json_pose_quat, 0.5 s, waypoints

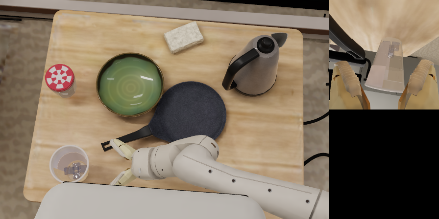R 357 129 95, 6 78 -62, -99 -6 -16, 104. Camera 147 -27 1333, 29 2 -96, 7 -100 0
{"arm": {"position": [0.357, 0.129, 0.095], "rotation": [0.346, -0.678, 0.593, 0.261], "gripper": 0.104}}

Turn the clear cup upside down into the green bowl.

{"arm": {"position": [0.315, 0.157, 0.072], "rotation": [0.525, -0.448, 0.635, 0.346], "gripper": 0.106}}
